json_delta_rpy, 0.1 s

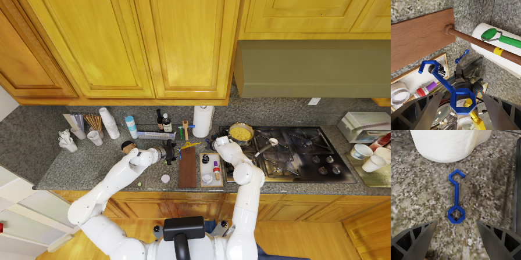R 708 -205 46, 58 13 -80, 21 -98 0, 47. L 528 33 259, 56 -56 -60, 70 -7 71, 47. Camera -87 -37 1111, 67 -4 -74, -6 -100 -1

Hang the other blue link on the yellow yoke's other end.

{"right": {"position": {"x": 3.8, "y": 0.5, "z": -3.1}, "grip": 0.58}, "left": {"grip": 0.63}}
